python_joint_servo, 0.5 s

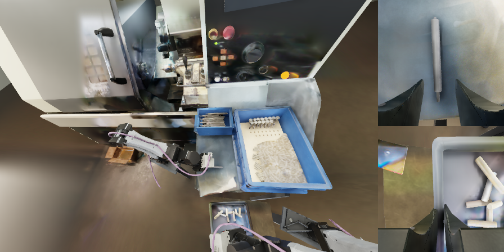R joints 120 87 51 -17 4 0, -167 -84 77, -23 55 -80, 89 45 6, 7. L joints -80 65 25 -5 -7 -5, 66 125 58, 24 -67 -70, -95 -32 -2, 40. Camera -51 -5 805, 37 39 -84, 43 -88 -22
right.servo_j([2.090, 1.527, 0.890, -0.300, 0.077, 0.005])
right.gripper.move(0.007)
left.servo_j([-1.394, 1.139, 0.441, -0.092, -0.121, -0.091])
left.gripper.move(0.040)

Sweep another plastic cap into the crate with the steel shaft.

right.servo_j([2.036, 1.367, 1.035, -0.500, 0.100, 0.231])
right.gripper.move(0.000)
left.servo_j([-1.660, 1.011, 0.624, -0.435, -0.257, -0.254])
left.gripper.move(0.073)
